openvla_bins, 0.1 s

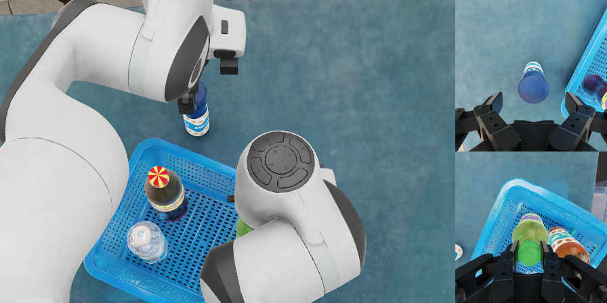R 52 110 884, -1 31 95, 5 95 -31, 28. L -62 -115 954, 0 31 95, -1 95 -31, 82. Camera 1081, 0 -30 -95

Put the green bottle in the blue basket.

127 128 126 128 128 128 17 128 128 128 128 128 128 247
